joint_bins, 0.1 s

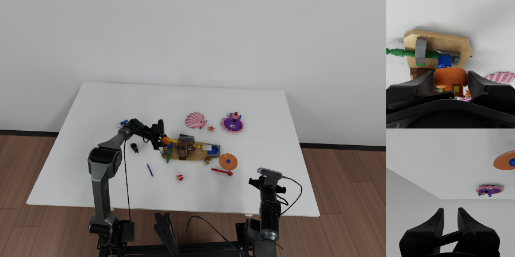R joints -15 34 -14 -4 22 5, 206 -361 175, 77 -26 -58, 29 96 -6, 19. L joints -12 122 -85 -48 50 103, 440 108 78, 16 -59 -80, 98 17 6, 48. Camera -156 -22 1053, 57 -2 -82, 1 -100 3

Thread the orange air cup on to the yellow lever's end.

128 128 128 128 128 128 47 128 128 128 128 128 128 112
